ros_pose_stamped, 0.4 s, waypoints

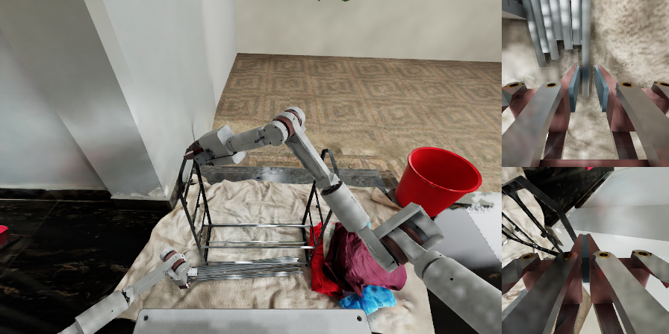R 612 177 596, 43 70 -57, 30 49 82, 0. L 475 264 21, 10 0 -100, -99 -8 -10, 18. Base. Camera 113 1 1051, 71 0 -71, 0 -100 0
right_pose: {position: {x: 0.6120, y: 0.1771, z: 0.5956}, orientation: {x: 0.242, y: 0.853, z: 0.444, w: 0.128}}
right_gripper: {position: 0.0000}
left_pose: {position: {x: 0.4745, y: 0.2637, z: 0.0209}, orientation: {x: -0.733, y: 0.679, z: -0.035, w: 0.035}}
left_gripper: {position: 0.0183}
base: {forward: 0.0000, left: 0.0000, turn_left: 0.000}

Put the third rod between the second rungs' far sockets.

right_pose: {position: {x: 0.6120, y: 0.1771, z: 0.5955}, orientation: {x: 0.242, y: 0.854, z: 0.444, w: 0.128}}
left_pose: {position: {x: 0.4599, y: 0.2597, z: 0.0211}, orientation: {x: -0.749, y: 0.660, z: -0.041, w: 0.036}}
left_gripper: {position: 0.0168}
base: {forward: 0.0000, left: 0.0000, turn_left: -0.003}
